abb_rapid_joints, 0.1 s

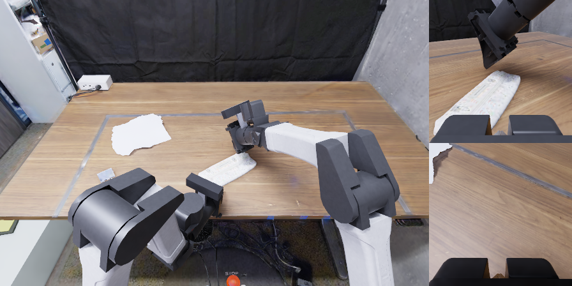R joints 20 129 96 -10 -7 -9, 532 -37 37, 64 37 -67, 52 -85 3, 0. L joints -34 118 27 81 -4 -1, 365 20 17, 85 -49 -17, -50 -87 2, 0. Camera -12 39 633, 69 0 -72, -1 -100 -1
T_ROB_R: MoveAbsJ [20.4,129.0,95.8,-9.6,-6.8,-8.5], vmax, fine, tool0;
T_ROB_R: g_MoveTo 0.0;
T_ROB_L: MoveAbsJ [-33.8,117.5,26.8,80.8,-3.5,-1.3], vmax, fine, tool0;
T_ROB_L: g_MoveTo 0.4;

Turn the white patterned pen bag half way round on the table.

T_ROB_R: MoveAbsJ [20.4,131.9,97.2,-9.4,-6.5,-7.5], vmax, fine, tool0;
T_ROB_L: MoveAbsJ [-33.2,119.9,28.6,81.2,-2.3,-0.6], vmax, fine, tool0;
T_ROB_L: g_MoveTo 2.0;
